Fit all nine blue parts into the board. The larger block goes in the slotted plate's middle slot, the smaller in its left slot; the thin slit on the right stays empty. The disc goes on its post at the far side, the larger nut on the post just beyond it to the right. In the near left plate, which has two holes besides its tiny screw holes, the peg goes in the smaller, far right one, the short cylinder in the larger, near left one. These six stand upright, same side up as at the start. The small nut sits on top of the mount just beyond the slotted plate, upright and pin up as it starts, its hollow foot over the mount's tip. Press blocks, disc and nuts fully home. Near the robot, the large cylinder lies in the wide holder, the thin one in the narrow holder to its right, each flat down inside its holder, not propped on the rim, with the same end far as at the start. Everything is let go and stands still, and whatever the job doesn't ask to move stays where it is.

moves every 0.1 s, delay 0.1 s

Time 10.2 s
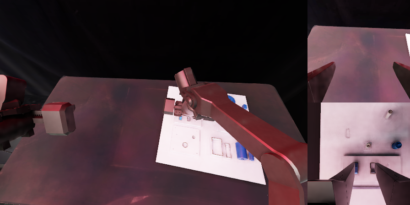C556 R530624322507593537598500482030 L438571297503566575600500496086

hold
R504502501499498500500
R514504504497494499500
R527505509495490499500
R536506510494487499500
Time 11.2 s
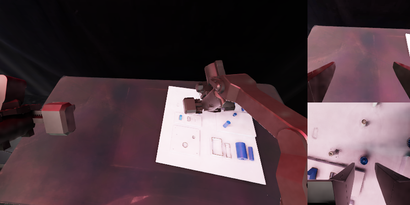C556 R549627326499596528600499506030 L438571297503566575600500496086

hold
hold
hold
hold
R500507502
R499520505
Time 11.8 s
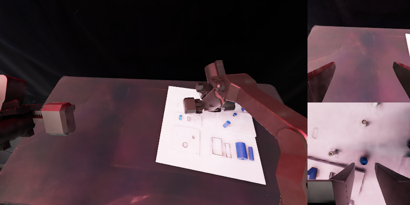C556 R549627326499596528600499507030 L438571297503566575600500496086

R499524505
R499514502
R500503501
hold
hold
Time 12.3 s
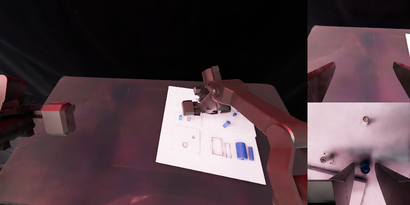C556 R549634328499596528600499507030 L438571297503566575600500496086

hold
hold
R500499500500500500476
R500501499499500501476
R500500500500500500489
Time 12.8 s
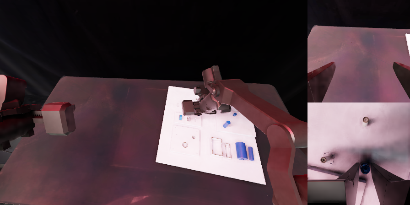C556 R549634328499596528600499507017 L438571297503566575600500496086

hold
hold
hold
R499493500
R497485500
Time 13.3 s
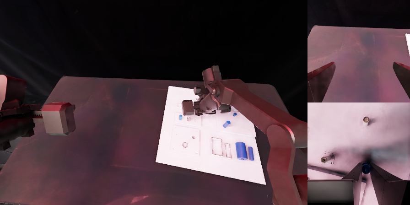C556 R549634328498596527600500507009 L438571297503566575600500496086

R490478502
R482476503
R487485502
R496494501
hold
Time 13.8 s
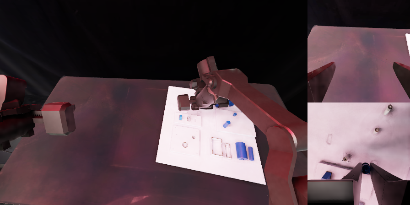C556 R543625329498596528600500507009 L438571297503566575600500496086

hold
hold
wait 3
R490503502500496500500
R470507505500490500500
R464509505500488500500
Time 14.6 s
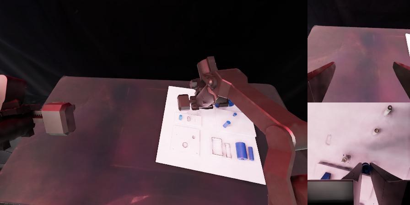C556 R542626329498596528600500509009 L438571297503566575600500496086

R479505502500493501500
R496501501
hold
hold
hold
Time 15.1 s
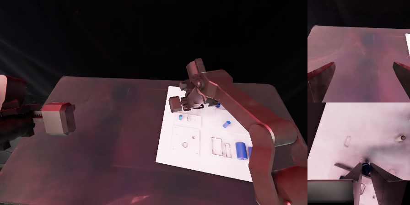C556 R534628330495596527598500518009 L438571297503566575600500496086

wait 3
R500502500
R500503500
R500504500
R500505500
R500506500
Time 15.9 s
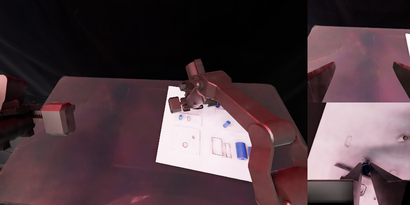C556 R534629330494596527598500518009 L438571297503566575600500496086

R500504500
R500504500
R500504501
R500505501
R500503501
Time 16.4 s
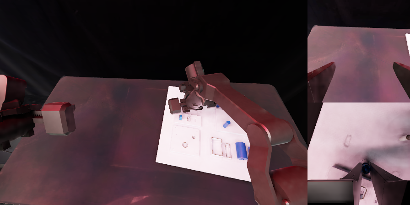C556 R534631330495596527598500518009 L438571297503566575600500496086

R500502500
R500503499
R500503499
R500502500
R500502500
hold
R500499500500500500514
R500497500500500500514
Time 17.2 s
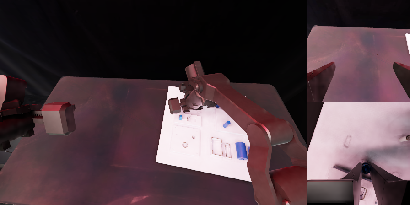C556 R534631331494596528598500518011 L438571297503566575600500496086

R500488500500500500510
R500478500
R508477501501500500511
R516481502501500500511
R512490502500501500506
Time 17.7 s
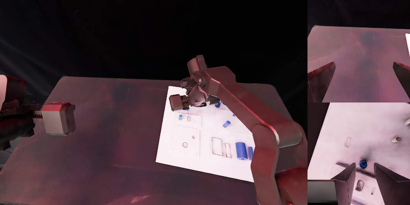C556 R536624331495596527598500518031 L438571297503566575600500496086

R504496501
R499498500
hold
hold
hold
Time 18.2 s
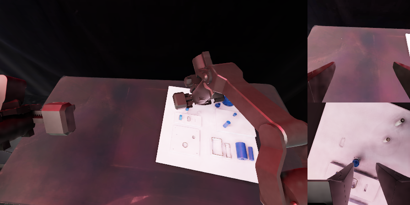C556 R538622331495596527598500518033 L438571297503566575600500496086

R507501502501501500500
R525505508505506500500
R548509513509512501500
R566510514511517501500
R570509509512517500500
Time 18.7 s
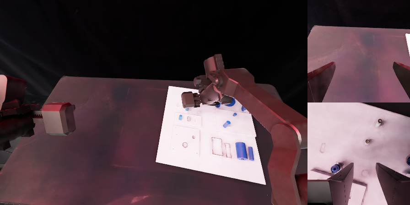C556 R551625334497594535600500507033 L438571297503566575600500496086

R562507504510515500500
R541504501507510500500
R516500500503504500500
R503500499
hold
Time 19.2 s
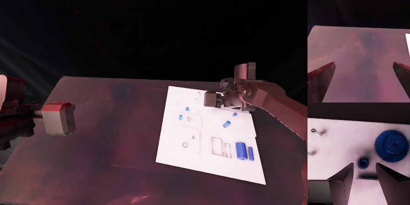C556 R572628336505589546599500489033 L438571297503566575600500496086

hold
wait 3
R500504503
R500511506
R501513507
R501508504
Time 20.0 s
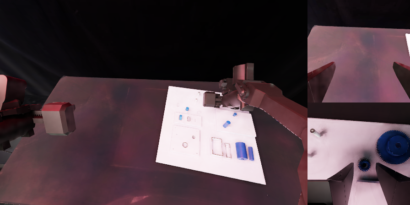C556 R572630337505589546599500489033 L438571297503566575600500496086

R501503501
R500500501
hold
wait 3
R500501500500500500475
R499500500500500500474
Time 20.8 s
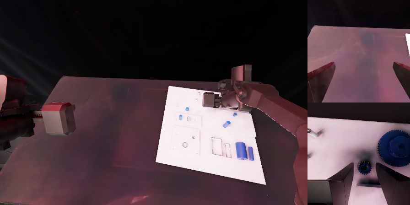C556 R572632337505589546599500489027 L438571297503566575600500496086

R500499500500500500487
hold
hold
hold
R499490501501500500504
R497482502
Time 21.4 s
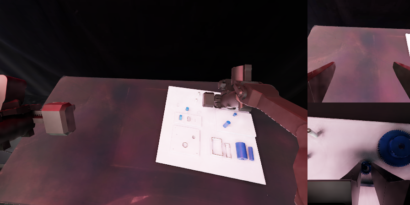C556 R572632337505589546599500489011 L438571297503566575600500496086

R488473510
R478470517
R484481512
R495495503
R502503499
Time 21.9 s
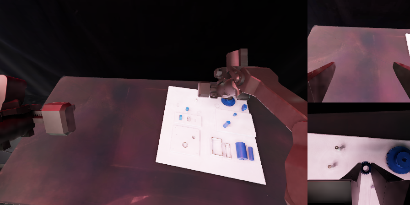C556 R565621342505588547599501489011 L438571297503566575600500496086

hold
hold
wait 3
R496500504500499500500
R486502514500496500500
R474503524500492500500
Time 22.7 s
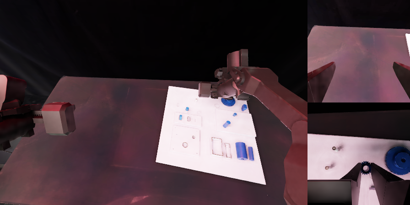C556 R565621344504588547599500490011 L438571297503566575600500496086

R465506528500490500500
R466506524500490500500
R477505515500494500500
R490503506
hold
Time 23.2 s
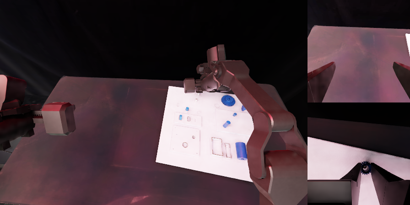C556 R552624354498588547600500504011 L438571297503566575600500496086

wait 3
R500501500
R501503499
R501504499
R501504500
R500503501
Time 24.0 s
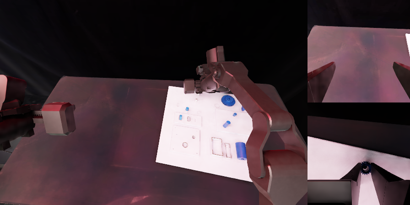C556 R552626354498589546600500504011 L438571297503566575600500496086

R500504500
R500502500
R500504500
R500504501
R500505500
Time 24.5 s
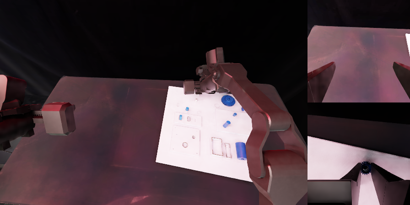C556 R552627354498588547600500504011 L438571297503566575600500496086

R500505500
R500504500
R500503500
R500505500
R500505500
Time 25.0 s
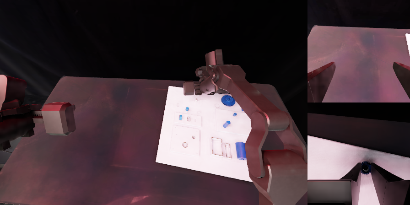C556 R552629354498588547600500504011 L438571297503566575600500496086

R500505500
R500504500
R500504500
R500505500
R500505500
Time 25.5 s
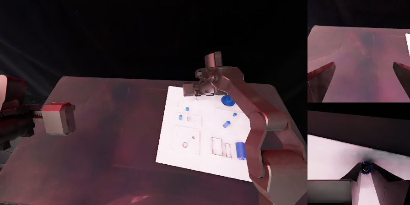C556 R552631354498588547600500504011 L438571297503566575600500496086

R500505500
R500503500
R500503500
R500503500
R500502500
R500502500
R500502500
hold
R500502499
hold
R500499499500500500514
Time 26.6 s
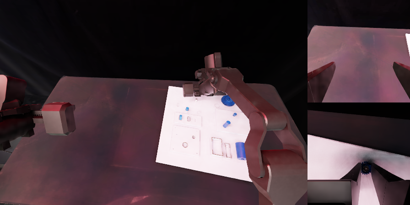C556 R552632354498588547600500504011 L438571297503566575600500496086

R500497500500500500514
R500491499500500500510
R500484499
R511478496500499500525
R520476493500500500526
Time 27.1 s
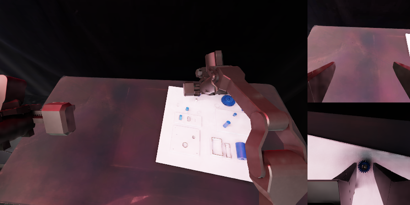C556 R553629353499589546600500503030 L438571297503566575600500496086

R516485495500500500514
R505494499
R498498500
R499498500
hold
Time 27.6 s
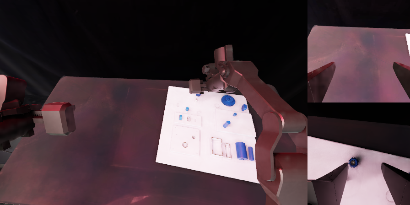C556 R557624352499589546600500503049 L438571297503566575600500496086

hold
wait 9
R531506493497507500500
R587514475491521501500
R603516465490524501500
R560510477494514500500
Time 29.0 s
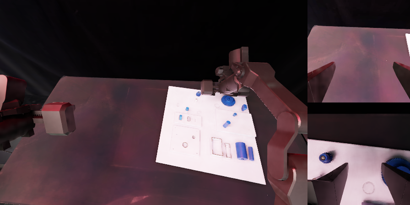C556 R577627346505591540599501487049 L438571297503566575600500496086

R512502494498503500500
R494499501
hold
R502502499
hold
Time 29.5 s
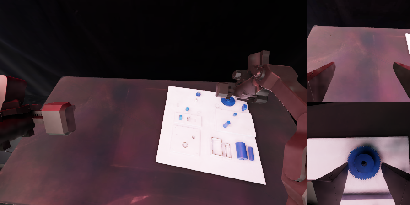C556 R586627343507593537598501480049 L438571297503566575600500496086

hold
hold
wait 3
R500504502
R502512505
R501514506
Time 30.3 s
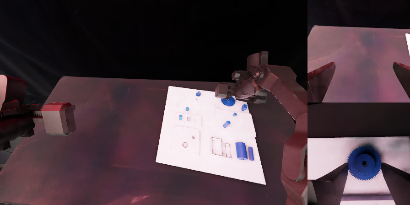C556 R586629343507593536598501480049 L438571297503566575600500496086

R500508503
R500502501
hold
hold
hold
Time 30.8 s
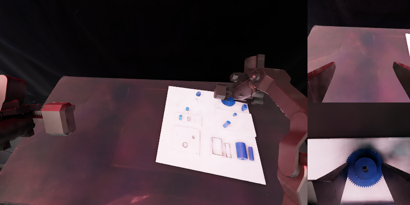C556 R586632344507593536598501480049 L438571297503566575600500496086

R500500500500500499472
R500500500500500499472
R500500500500500500485
R500499500500500500494
R500499500500500500494
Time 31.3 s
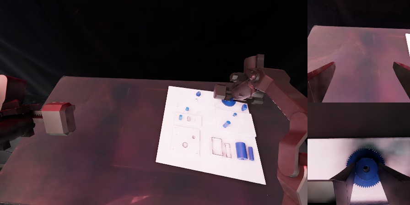C556 R587632344508593536598500480029 L438571297503566575600500496086

R500500500500500500494
R497490500500500500504
R495481500500500500490
R484473500
R473471500501500500504
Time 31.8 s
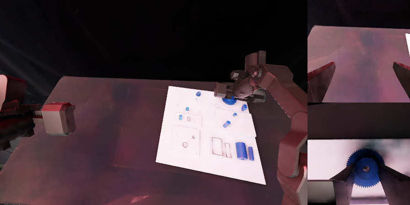C556 R585627344507593536598500480029 L438571297503566575600500496086

R480482500
R493494499
R502500499
hold
hold
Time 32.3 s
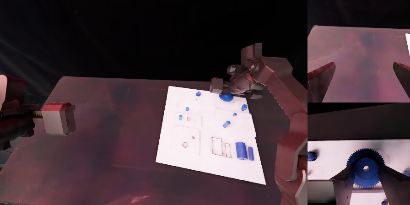C556 R579622344508593537598500480029 L438571297503566575600500496086

hold
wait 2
R481503502499496500500
R437508504499485500500
R401511503500475500500
R411511498500478500500
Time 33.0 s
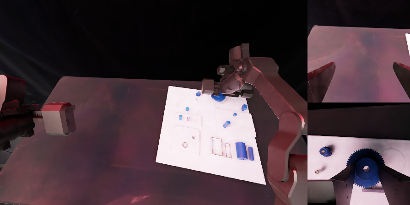C556 R564623345504593537600499492029 L438571297503566575600500496086

R458505497500489500500
R494500500
R503499501
hold
hold
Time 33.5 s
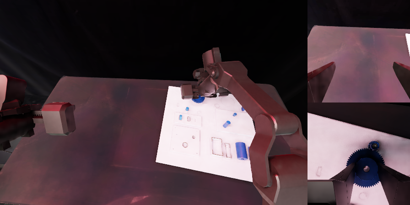C556 R548625344497593537600500507029 L438571297503566575600500496086

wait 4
R500502500
R501504500
R500503499500500500490
R500503500500500500504
R500503500
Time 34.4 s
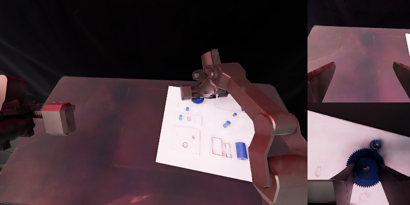C556 R547627344497593537600500507029 L438571297503566575600500496086

R500504500
R500504500
R500503500500500500490
R500503500
R500504500500500500504
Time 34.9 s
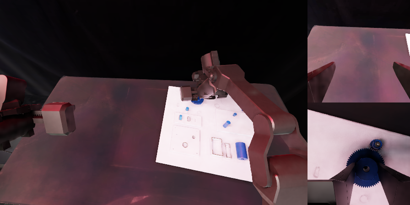C556 R547628344497593537600500507029 L438571297503566575600500496086

R500505500
R500504500
R500505500
R500505500
R500505500
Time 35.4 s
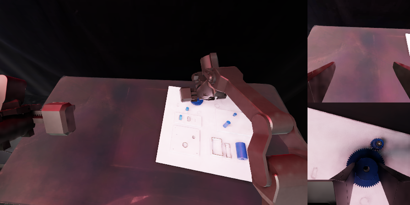C556 R547630344497593537600500507029 L438571297503566575600500496086

R500504500
R500505500
R500506500
R500504500
R500503500
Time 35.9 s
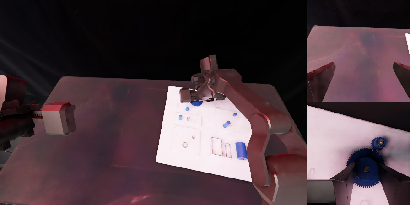C556 R547632344497593537600500507029 L438571297503566575600500496086

R500502500
R500502500
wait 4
R500499500500500500514
R500497500500500500513
R502488499500500500509
R503480498
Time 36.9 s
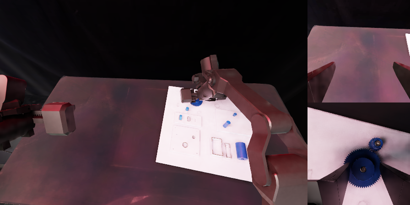C556 R548632344498593537600500507043 L438571297503566575600500496086

R516472495
R528469493
R520481495
R506493499
R498499500
